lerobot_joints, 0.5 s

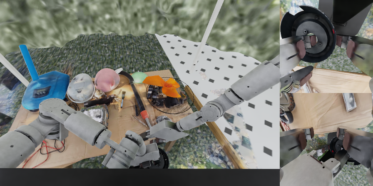R joints 0 75 115 102 -48 -8 35, 314 -31 744, 3 53 -85, -4 -85 -53, 99. L joints 23 100 19 -102 -60 72 49, 210 -54 653, -1 -17 -98, -19 97 -17, 62. Torso joints 300. Base. Head 0 50. Camera 62 -2 1522, 64 0 -76, 0 -100 0
{"right_j1.pos": 0.4, "right_j2.pos": 74.9, "right_j3.pos": 115.5, "right_j4.pos": 102.1, "right_j5.pos": -48.0, "right_j6.pos": -8.0, "right_j7.pos": 35.0, "right_grip.pos": 98, "left_j1.pos": 23.4, "left_j2.pos": 100.4, "left_j3.pos": 19.3, "left_j4.pos": -101.5, "left_j5.pos": -60.4, "left_j6.pos": 72.4, "left_j7.pos": 48.8, "left_grip.pos": 61, "t1.pos": 299.7, "forward.pos": 0.0, "left.pos": 0.0, "turn_left.pos": 0.0, "pan.pos": 0.0, "tilt.pos": 50.0}

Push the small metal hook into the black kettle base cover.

{"right_j1.pos": 3.3, "right_j2.pos": 75.3, "right_j3.pos": 111.9, "right_j4.pos": 107.1, "right_j5.pos": -47.9, "right_j6.pos": -11.2, "right_j7.pos": 35.8, "right_grip.pos": 100, "left_j1.pos": 23.4, "left_j2.pos": 100.4, "left_j3.pos": 19.3, "left_j4.pos": -101.5, "left_j5.pos": -60.4, "left_j6.pos": 72.4, "left_j7.pos": 48.8, "left_grip.pos": 60, "t1.pos": 299.7, "forward.pos": 0.0, "left.pos": 0.0, "turn_left.pos": 0.0, "pan.pos": 0.1, "tilt.pos": 50.1}
